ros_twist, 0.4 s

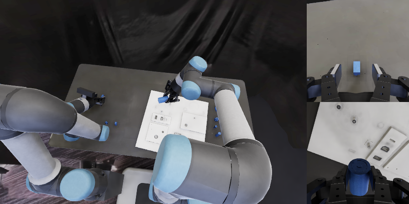R 471 -91 139, -15 39 -91, -94 -35 0, 31. L 477 322 56, 68 -19 -71, -26 -97 1, 47. Camera 40 -42 951, 44 3 -90, 10 -100 2

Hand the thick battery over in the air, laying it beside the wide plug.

right_twist: {linear: {x: -0.002, y: -0.001, z: 0.000}, angular: {x: 0.00, y: -0.01, z: 0.00}}
right_gripper: {position: 0.000}
left_twist: {linear: {x: 0.010, y: -0.034, z: 0.006}, angular: {x: 0.02, y: 0.01, z: -0.10}}
left_gripper: {position: 0.047}
